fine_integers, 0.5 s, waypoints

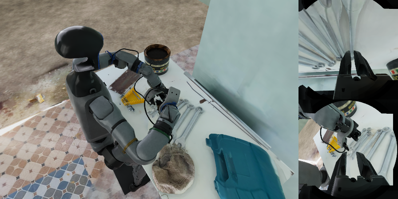R 249 -123 124, 29 74 -61, 69 -60 -40, 23. L 341 -24 12, 38 -3 -92, 10 100 0, 9. Camera -66 -517 783, 34 53 -78, 84 -54 0
24872,-12299,12377,-22159,-7606,-7409,2317,34088,-2434,1215,1364,27451,-218,882

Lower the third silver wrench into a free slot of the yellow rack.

24870,-12290,12380,-22162,-7611,-7417,2348,33884,-2452,2793,956,27212,-800,0
